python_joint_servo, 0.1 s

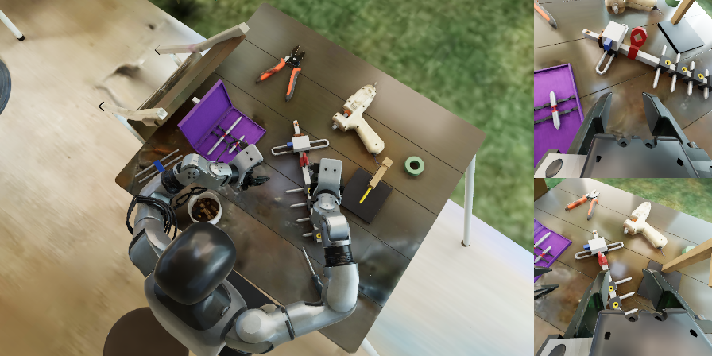R joints -95 -52 59 12 102 50 -20, 408 -53 139, 66 35 -67, 48 -88 2, 45. L joints -45 45 -8 -15 -91 70 36, 335 98 62, 64 -38 -67, -39 -91 14, 44. Camera 51 -151 1237, 23 19 -96, 61 -79 -1
right.servo_j([-1.663, -0.905, 1.029, 0.204, 1.773, 0.871, -0.356])
right.gripper.move(0.045)
left.servo_j([-0.781, 0.788, -0.142, -0.268, -1.584, 1.220, 0.636])
left.gripper.move(0.044)

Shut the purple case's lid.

right.servo_j([-1.684, -0.860, 0.906, 0.324, 1.761, 0.990, -0.419])
right.gripper.move(0.046)
left.servo_j([-0.587, 0.850, -0.001, -0.445, -1.625, 1.156, 0.728])
